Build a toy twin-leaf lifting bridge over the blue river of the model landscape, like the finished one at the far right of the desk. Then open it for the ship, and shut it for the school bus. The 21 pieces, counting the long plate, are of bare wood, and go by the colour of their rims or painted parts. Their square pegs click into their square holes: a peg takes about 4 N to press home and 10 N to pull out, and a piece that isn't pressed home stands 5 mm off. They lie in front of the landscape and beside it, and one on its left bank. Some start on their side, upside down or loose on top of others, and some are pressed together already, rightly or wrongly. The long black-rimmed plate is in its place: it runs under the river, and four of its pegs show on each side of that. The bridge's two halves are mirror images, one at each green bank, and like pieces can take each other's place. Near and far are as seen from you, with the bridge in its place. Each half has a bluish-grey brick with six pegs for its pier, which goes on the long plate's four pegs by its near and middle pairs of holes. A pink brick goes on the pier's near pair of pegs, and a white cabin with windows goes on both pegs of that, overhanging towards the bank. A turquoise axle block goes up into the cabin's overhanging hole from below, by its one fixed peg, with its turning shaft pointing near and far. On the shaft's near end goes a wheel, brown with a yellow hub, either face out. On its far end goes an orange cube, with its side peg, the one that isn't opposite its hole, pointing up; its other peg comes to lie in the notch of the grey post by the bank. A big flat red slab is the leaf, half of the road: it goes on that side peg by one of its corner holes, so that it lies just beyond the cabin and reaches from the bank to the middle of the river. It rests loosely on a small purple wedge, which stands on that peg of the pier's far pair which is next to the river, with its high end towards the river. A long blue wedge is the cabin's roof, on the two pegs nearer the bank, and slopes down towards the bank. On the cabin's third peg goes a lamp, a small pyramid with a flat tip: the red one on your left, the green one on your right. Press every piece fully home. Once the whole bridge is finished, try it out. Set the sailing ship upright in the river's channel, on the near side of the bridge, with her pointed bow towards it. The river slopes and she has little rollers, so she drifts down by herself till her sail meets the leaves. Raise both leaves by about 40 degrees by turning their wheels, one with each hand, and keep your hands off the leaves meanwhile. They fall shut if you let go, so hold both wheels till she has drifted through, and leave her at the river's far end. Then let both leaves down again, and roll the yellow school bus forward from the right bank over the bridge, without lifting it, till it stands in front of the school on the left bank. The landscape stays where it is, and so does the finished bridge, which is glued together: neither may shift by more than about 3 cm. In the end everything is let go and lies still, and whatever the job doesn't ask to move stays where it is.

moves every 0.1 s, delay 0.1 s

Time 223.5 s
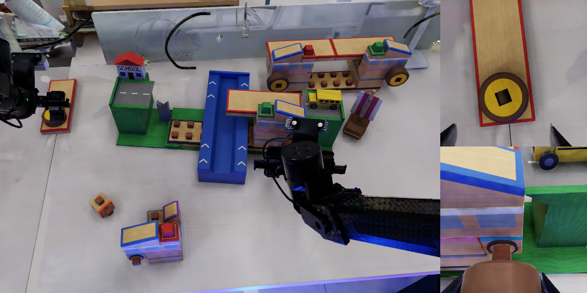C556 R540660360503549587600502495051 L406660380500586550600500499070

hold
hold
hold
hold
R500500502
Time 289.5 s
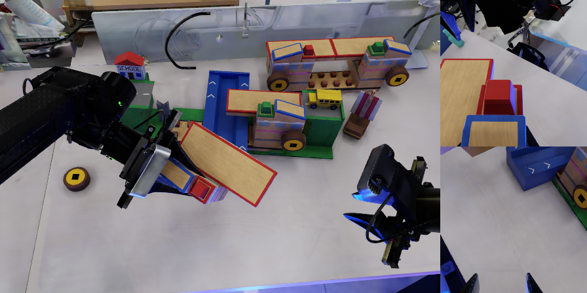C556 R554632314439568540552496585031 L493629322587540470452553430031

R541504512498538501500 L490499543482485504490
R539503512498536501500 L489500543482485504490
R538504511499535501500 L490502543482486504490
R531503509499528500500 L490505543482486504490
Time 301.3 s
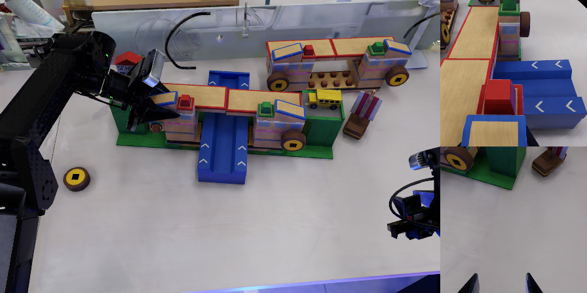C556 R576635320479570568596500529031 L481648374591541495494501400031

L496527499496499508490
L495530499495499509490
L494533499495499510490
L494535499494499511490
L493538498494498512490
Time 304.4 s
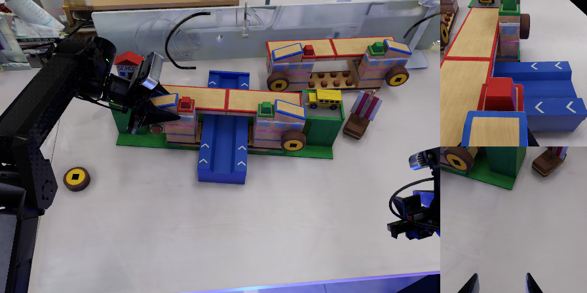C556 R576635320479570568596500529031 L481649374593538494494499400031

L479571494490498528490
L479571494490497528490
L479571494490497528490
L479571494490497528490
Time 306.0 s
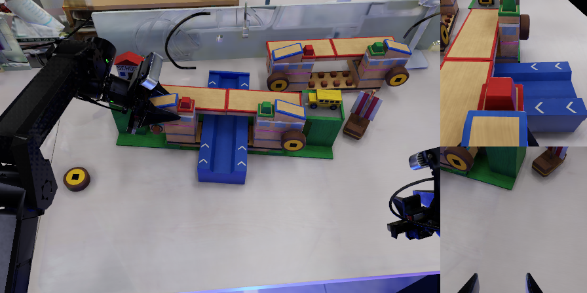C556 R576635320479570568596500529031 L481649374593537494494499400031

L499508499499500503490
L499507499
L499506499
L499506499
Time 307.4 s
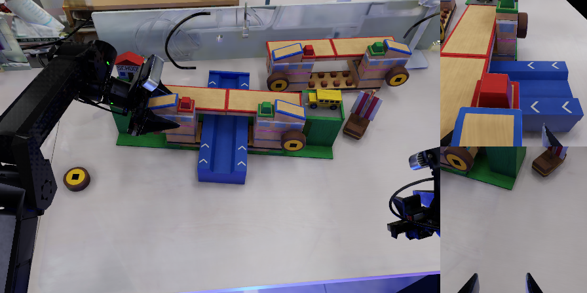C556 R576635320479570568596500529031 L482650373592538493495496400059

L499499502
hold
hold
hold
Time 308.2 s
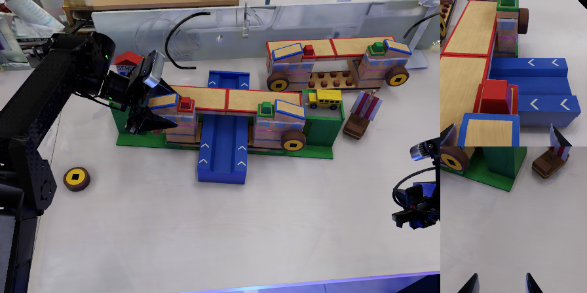C556 R580637329473572564593502537031 L480644371589545494496496400071

R515500552503479499500 L475464470501500513500
R515500552503478500500 L465480464501500520500
R515501552503477500500 L460493465502501526500
R515502550502477500500 L459499468502501528500
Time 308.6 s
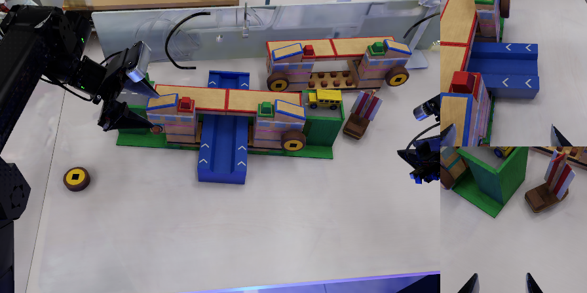C556 R586638348460571558582500557031 L469635361576565496498496400071

R514502549501477500500 L459506471502501530500
R514502548500478501500 L460510474502501531500
R511503543500479501500 L460516480503500531500
R508504538499480502500 L462520484503500532500
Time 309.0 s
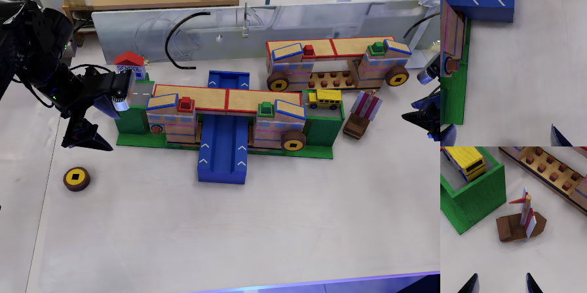C556 R594640373446571545562498579031 L450640348535593496499496400071

R499506525499486502500 L463525491503500532500
R490510512498491503500 L464528495503500532500
R490503505499495502500 L469532502503500529500
R493499501500498502500 L473533507503499526500
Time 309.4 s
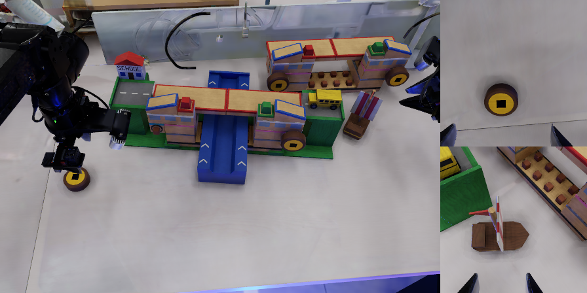C556 R595643381441572537552499585031 L436650345495600497500497400071

R496497498 L482531507503499517500
R497496498 L489531505501500509500
R497494498 L497518504
R497494498 L502507502
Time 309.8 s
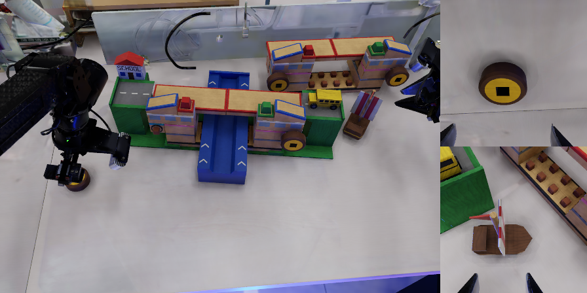C556 R594644381440572536551499586031 L428662347472596500500500400071

R497495498 L504502500
R498497499 L505502499499500497500
L505502498499500497500
L504502498499500497500
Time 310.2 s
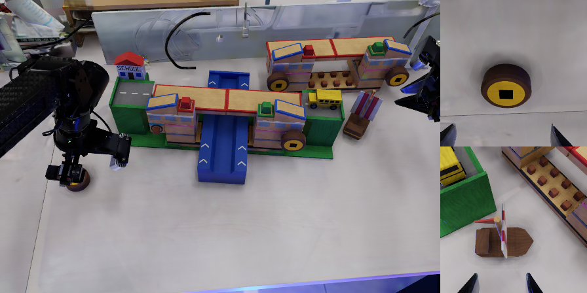C556 R593643381439571536551500586031 L428662347472596500501500400071

L504502498499500497500
L503501499
L502500499
hold
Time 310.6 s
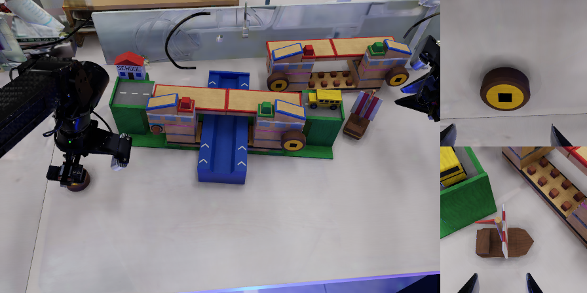C556 R593643381439571536551500586031 L429662347473596500501500400071

hold
hold
L498511500
L496522500
L494527502
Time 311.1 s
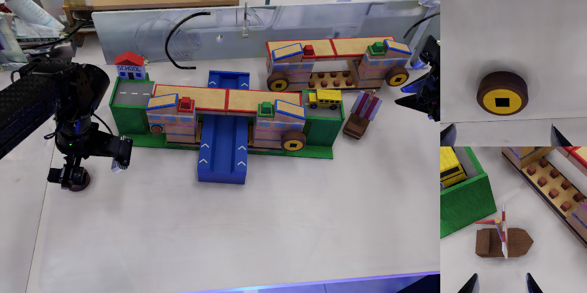C556 R593643381439571536551500586031 L428666346474596499501499400071

L493528504
L494523504
L496517503
L498509503
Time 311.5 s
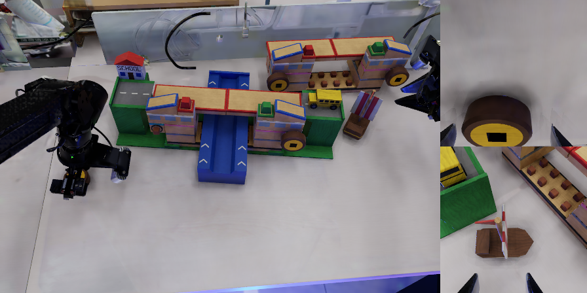C556 R593643381439571536551500586031 L426674346474596499501499400071

L499504502
L500502501
hold
hold
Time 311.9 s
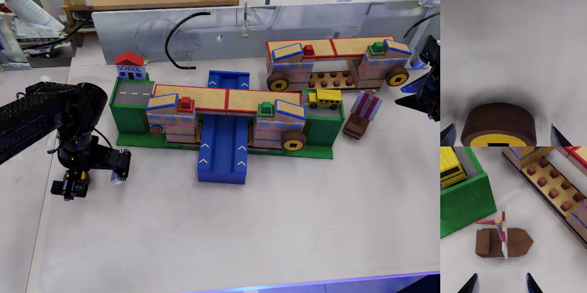C556 R593643381439571536551500586031 L426675347474596500501500400071

L500501500499501500460
L500501500500501500460
L500501500500500500460
L500500500500500500460
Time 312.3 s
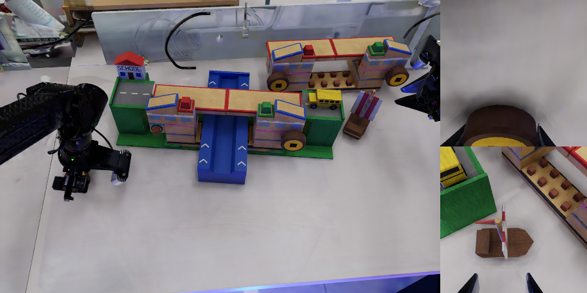C556 R593643381439571536551500586031 L426676347474596499501500400051

L500500500500500500460
L500500500500500500460
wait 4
L501490500501499499490
L502480500
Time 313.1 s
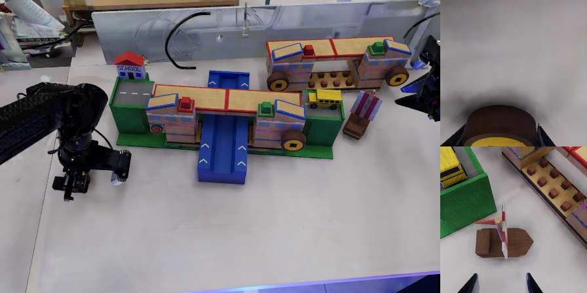C556 R593643381439571536551500586031 L426675347474597499501500400051

L510476502507493491490
L518478504514486485490
L527485506520479477490
L533491509524475473490
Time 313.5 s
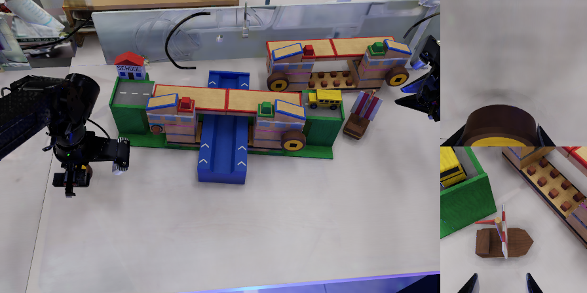C556 R593643381439571536551500586031 L430668347486599508512510401051

L536492513526474470490
L536490516528473470490
L536488517528472469490
L537486517528472469490
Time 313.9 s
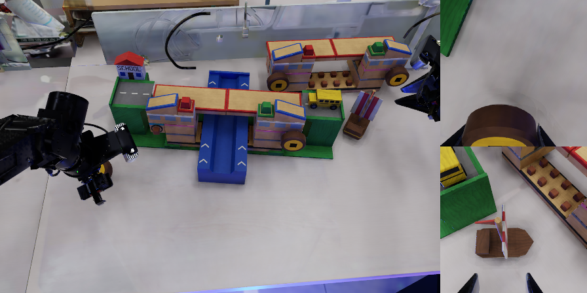C556 R593643381439571536551500586031 L444668349512589543554530422051

L536484518529472468490
L535482519530472468490
L532479519530471468490
L531477518530470468490
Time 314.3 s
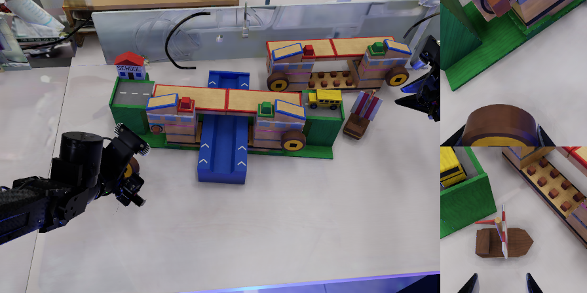C556 R593643381439571536551500586031 L457666352520563575586526455051

L528478518528472469490
L524479517527474470490
L514480521520481478490
L507483524513488486490
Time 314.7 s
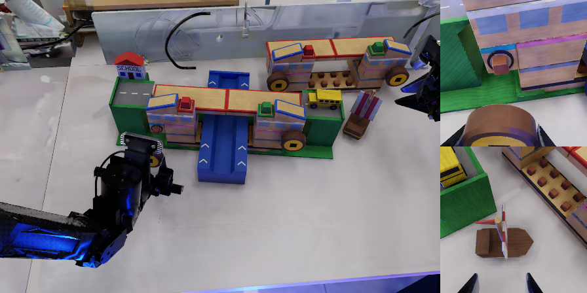C556 R593643381439571536551500586031 L467664357511536593599508485051

L501486518508493492490
L499491507504497496490
L499493503503498498490
L499493503503498498490
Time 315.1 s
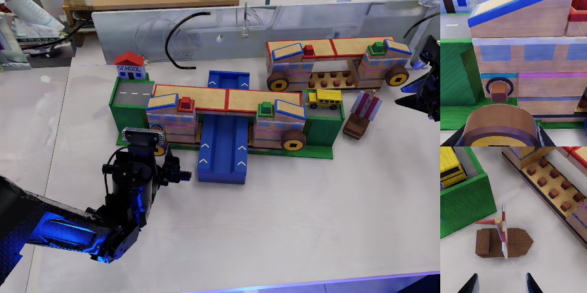C556 R593643381439571536551500586031 L468662362507529596600502492051

L499493503503498498490
L499494503503499498490
L499496502
L500497501
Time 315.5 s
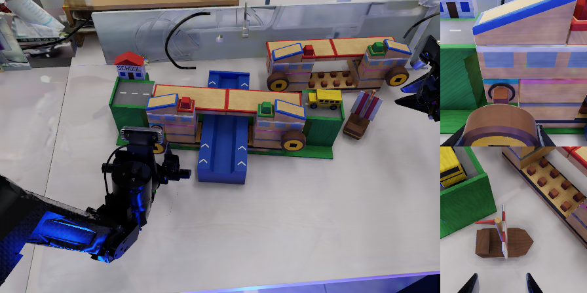C556 R593643381439571536551500586031 L468660362506526596600500493051

hold
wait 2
L500499503
L500499507500499500490
L500500507
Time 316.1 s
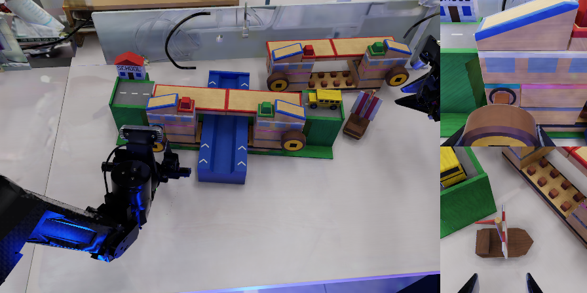C556 R593643381439571536551500586031 L468659363506525597600500494051

L500502504
L500503501
L500503500
L500503500
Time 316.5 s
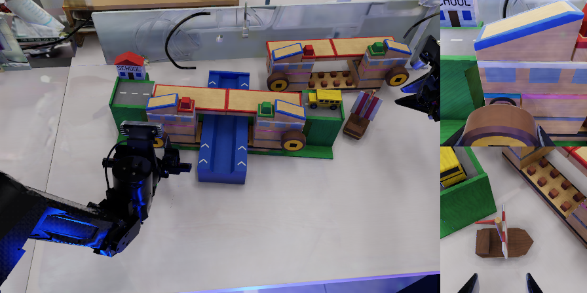C556 R593643381439571536551500586031 L468659365505525597600500494051

L500503500
L500502500
hold
hold
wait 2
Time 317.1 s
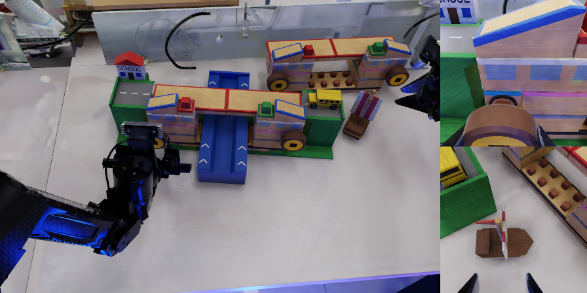C556 R593643381439571536551500586031 L468660365505526596600500494051

L500500501
L500500502502500500490
L500500503
L501499503
L500494505
L499492506
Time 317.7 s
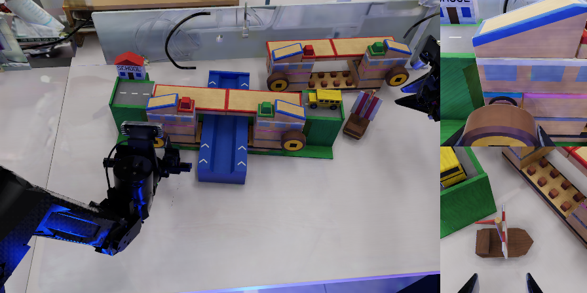C556 R593643381439571536551500586031 L468660366505525597600500495051

L498494503
L499495501
L499495501
L499495501
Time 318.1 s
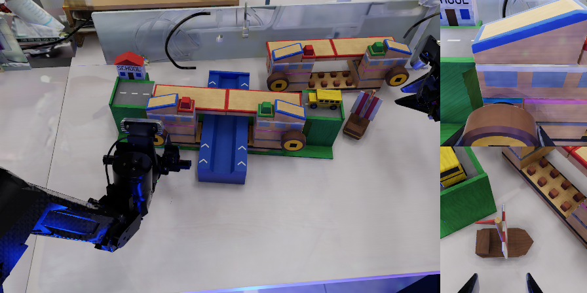C556 R593643381439571536551500586031 L468660367506526596600500494051

L499495501
L499495501
L499495501
L499495501
L499495501
L499496501
L499496501
L499496501
L499496501
L499497501
L499497501
L499497501
L499497501
L499497501
L499498501
L499498501
L500500502
L501503502500500500490
L501501505
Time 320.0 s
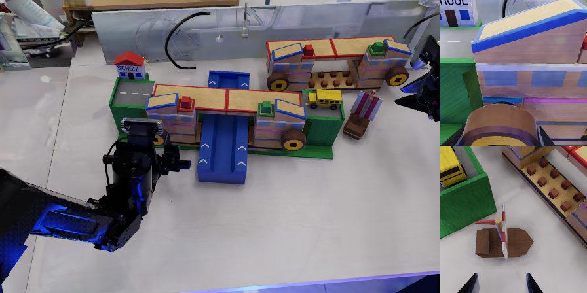C556 R593643381439571536551500586031 L468660367506526596600500494051

L501499507501500500490
L501499506
L500497506501500499490
L500496508502500499490
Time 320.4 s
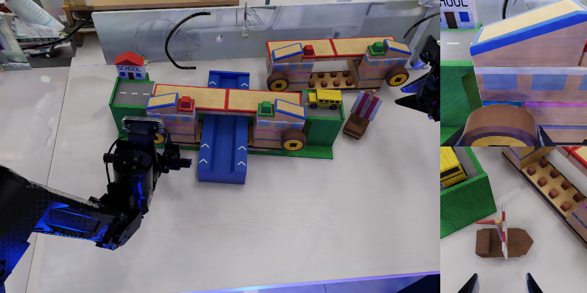C556 R593643381439571536551500586031 L468660368506525597600501494051

L500496508
L499494507502499498490
L499492507503499498490
L498491508503499498490
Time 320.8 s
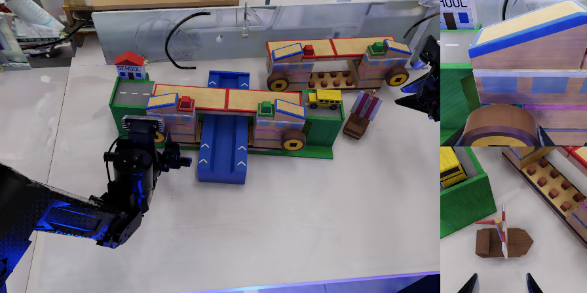C556 R593643381439571536551500586031 L468660369506525597600501494051

L498489509504499498490
L497488510504498497490
L496486510505498497490
L496484510505497497490
L495483511506497497490
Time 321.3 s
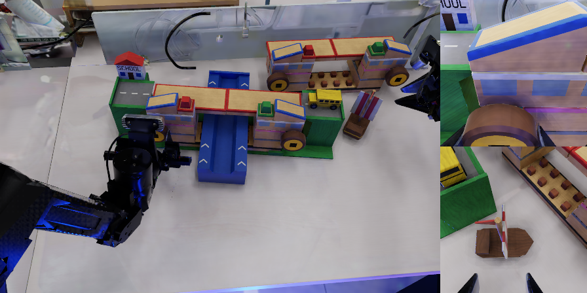C556 R593643381439571536551500586031 L468660369506525597600501494051

L495483511506497497490
L495483511506497497490
L495483511506497497490
L495483511506497497490
L495483511506497497490
L495483511506497497490
L495483511506497497490
L495483511506497497490
L499493504502499498490
L502502498499500500490
L501502499
L501501500
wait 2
L501500498500500500524
L501500497500500500524
L501502497499501500519
L505517494494503502500
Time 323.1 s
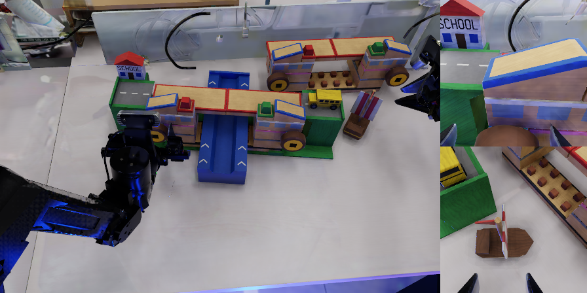C556 R593643381439571536551500586031 L467654370503518598600498497072

L506521494492504503500
L505521494492504503500
L505522494492504504500
L506522494492504504500
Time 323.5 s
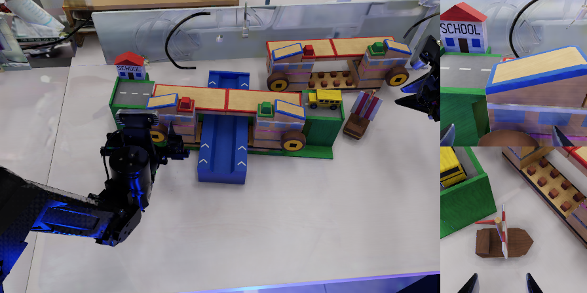C556 R593643381439571536551500586031 L467654370503518598600498498073

L504518495494503503500
L503513497496503502500
L502507498497502501500
L501503499
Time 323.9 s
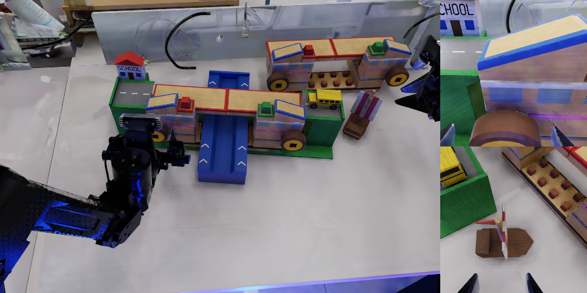C556 R593643381439571536551500586031 L467659369505524597600500495073

hold
hold
hold
R494508504
R488516508
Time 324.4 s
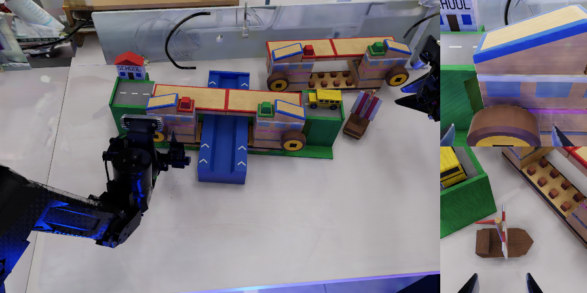C556 R593644381439571536551500586031 L467659369505525597600501495073

R484519511
R484515512
R489511511
R493509509
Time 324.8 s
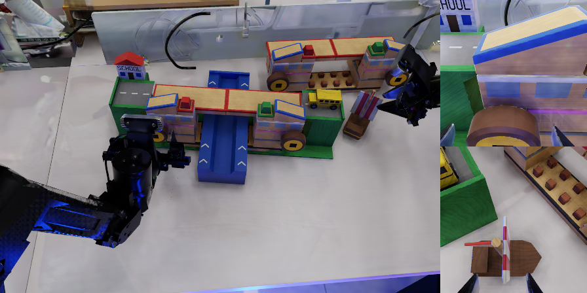C556 R586651385438570535550501587031 L467659369505525597600501495073

R497505505
R501502502
R503500500
R502500500
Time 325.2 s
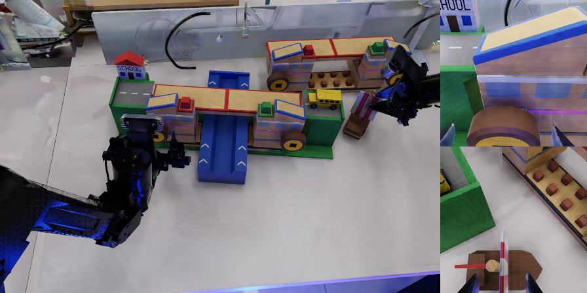C556 R584652386438570536550500587031 L467659369505525597600501495073

R502500500
R503500500
R502499500
hold
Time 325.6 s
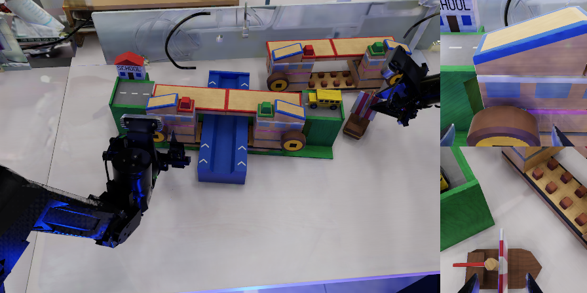C556 R585653386439571536550500586031 L467659369505525597600501495073

hold
hold
hold
R500500500500500500468
R500500500500500500468
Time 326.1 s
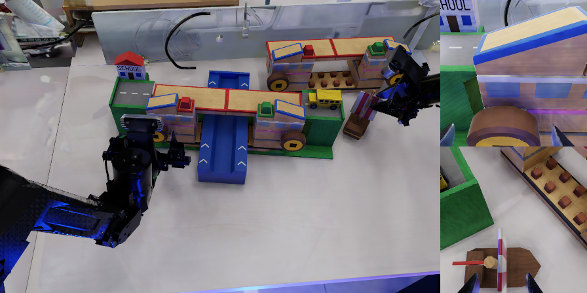C556 R585653386439571536550500586024 L467659369505525597600501495073

R500500500500500500483
hold
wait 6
R500490498 L499498488
R500480497 L499496477
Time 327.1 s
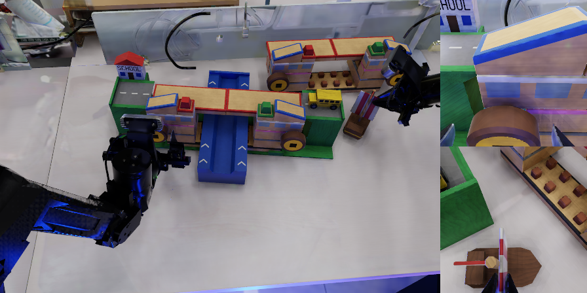C556 R585652386439571535551500586003 L467659367505525597600501494073

R495474482500498501498 L500492475497500502500
R490474467500497501498 L499490477493499505500
R481479452500495501498 L499495485489498508500
R475483446500493502498 L499502491486498510500
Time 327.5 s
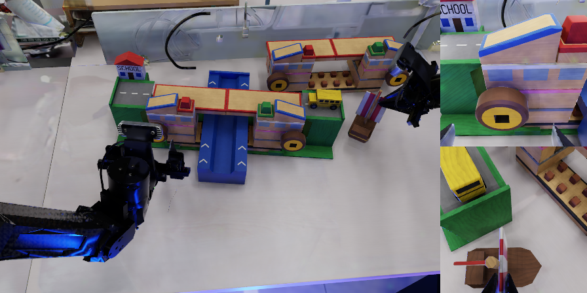C556 R583644373439572533549502587003 L468654359505532595600505493073

R469485447501491502498 L498505496490499507500
R464486450501491502498 L498505497495499504500
R455485454501490502498 L498504499
R451485458501490503498
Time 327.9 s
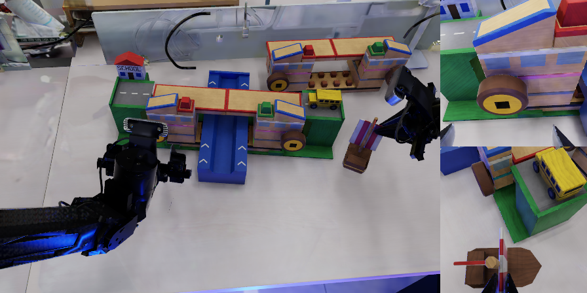C556 R571638352436573526540503592003 L468656357503541591599510492073

R446487466500489503498
R443488473500489503498
R438490485499490503498
R437491494499491503498
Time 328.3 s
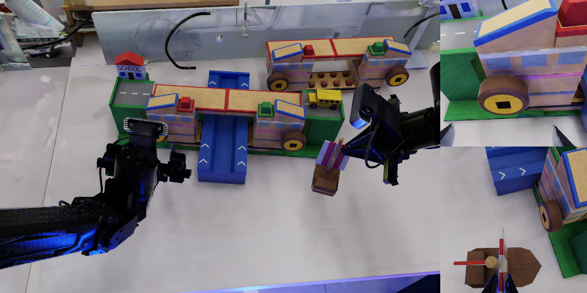C556 R552634341432572517527503596003 L468655358502541591599511493073

R437494507499491502498
R438494517498492502498
R441498528499493502498
R444500532498494501498
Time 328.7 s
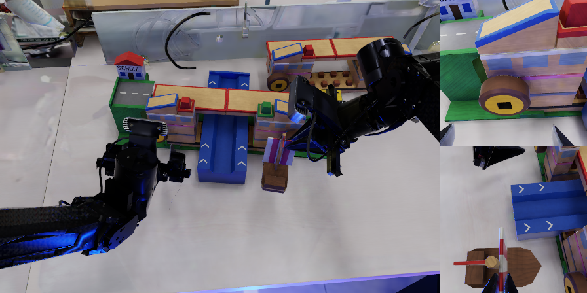C556 R528631342429571506514504599003 L468655358502540591599511493073

R451502538499495501498
R457504539499495501498
R474511531498497501498
R485516521
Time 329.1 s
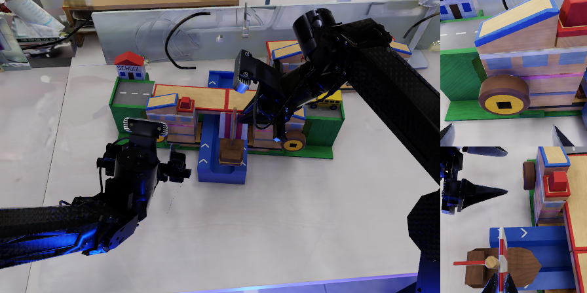C556 R509633357429570501506504600003 L468655358502541591599511493073

R494510510
R496503504
R497499502
R498499501
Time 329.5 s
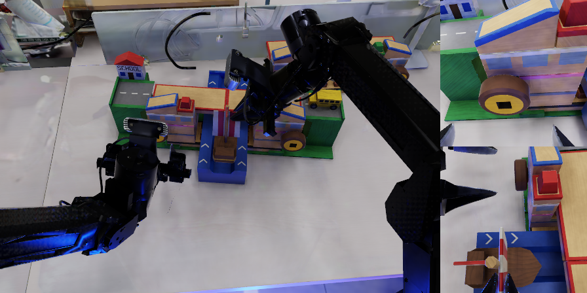C556 R507636360429571500506506600003 L468655358502541591599511493073

R498500501
R498500501
R498500501
R498499500
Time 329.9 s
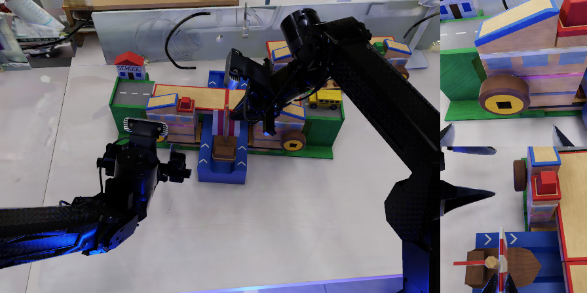C556 R507636361429571500506506600003 L468655358502541591599511493073

R498499499
R498499500
hold
hold
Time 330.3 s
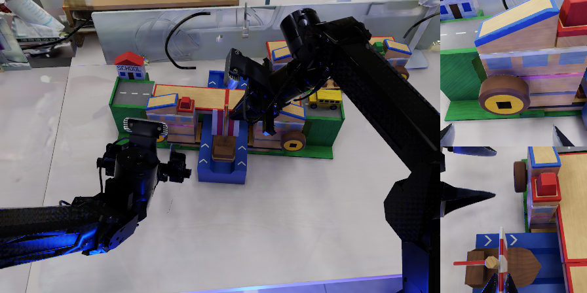C556 R507636361429570500506506600003 L468655358502541591599511493073

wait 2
R499505499501499499498
R497510499
R498512499
R500510500
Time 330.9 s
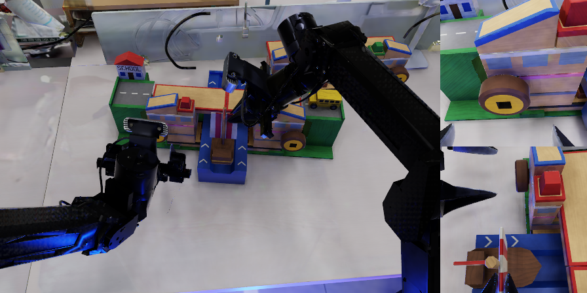C556 R506639360429570499505507600003 L468655358502541591599511493073

R502507501
R502505501
R502502501
hold
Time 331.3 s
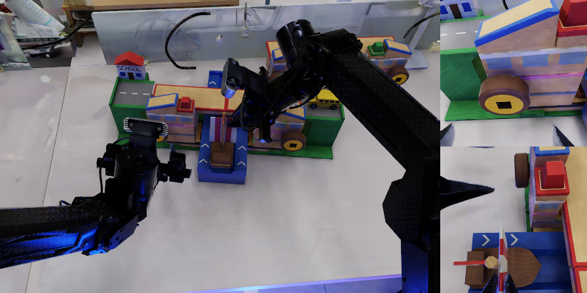C556 R506642361428570499505507600003 L468655358502541591599511493073

hold
hold
hold
hold
